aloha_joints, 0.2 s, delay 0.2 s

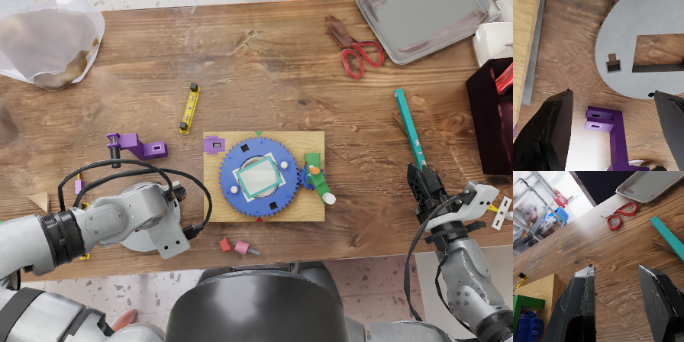R joints 28 -65 14 -13 95 -27 16, 245 -282 129, 96 15 -22, 1 -84 -54, 30. L joints -96 81 -115 -35 28 4 -54, 224 175 78, 21 8 -97, -36 93 0, 59. Camera 106 9 737, 24 -1 -97, -5 -100 0
[-1.676, 1.417, -2.000, -0.612, 0.481, 0.064, -0.948, 0.74, 0.488, -1.138, 0.238, -0.230, 1.653, -0.464, 0.282, 0.38]

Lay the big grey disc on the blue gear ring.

[-1.544, 1.378, -1.945, -0.540, 0.491, 0.097, -0.923, 0.76, 0.488, -1.138, 0.238, -0.230, 1.653, -0.464, 0.282, 0.39]
